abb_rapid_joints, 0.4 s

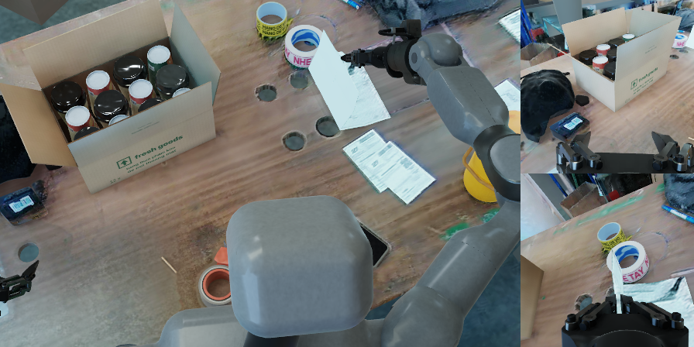R joints 38 43 -89 56 118 -35 -17, 764 -275 168, 57 46 -68, 26 -89 -38, 8. L joints 134 -48 -113 -123 -52 34 49, 298 454 241, 76 -30 -58, -38 -93 -1, 89. Camera -215 30 1461, 47 -5 -88, -10 -99 0
T_ROB_R: MoveAbsJ [37.5,43.3,-89.0,56.2,118.1,-35.3,-16.8], vmax, fine, tool0;
T_ROB_R: g_MoveTo 8.5;
T_ROB_L: MoveAbsJ [134.2,-48.1,-113.0,-122.5,-51.5,34.4,48.8], vmax, fine, tool0;
T_ROB_L: g_MoveTo 89.4;

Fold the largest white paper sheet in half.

T_ROB_R: MoveAbsJ [30.7,48.5,-95.8,39.3,117.1,-32.4,-32.4], vmax, fine, tool0;
T_ROB_R: g_MoveTo 0.0;
